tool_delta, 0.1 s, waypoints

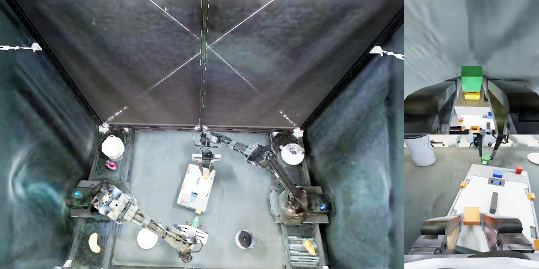R 44 1179 358, -1 54 -84, -100 1 2, 24. L -11 1200 112, 14 90 41, -96 2 27, 24. Camera 1251, 2 89 45, 100 -2 0

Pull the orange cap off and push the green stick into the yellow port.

R491499504501502501484 L501502510498499500486
